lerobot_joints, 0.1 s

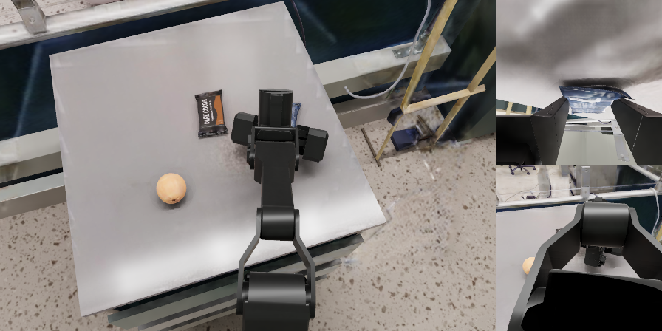R joints -9 134 93 -8 8 -171, 575 -115 14, 63 -24 -74, 36 93 0, 46. Camera 153 0 764, 42 -4 -91, -11 -99 -1
{"j1.pos": -9.0, "j2.pos": 133.7, "j3.pos": 92.9, "j4.pos": -7.9, "j5.pos": 7.8, "j6.pos": -171.1, "grip.pos": 54}

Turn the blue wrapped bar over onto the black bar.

{"j1.pos": -9.0, "j2.pos": 133.0, "j3.pos": 93.5, "j4.pos": -9.1, "j5.pos": 7.8, "j6.pos": -170.9, "grip.pos": 48}
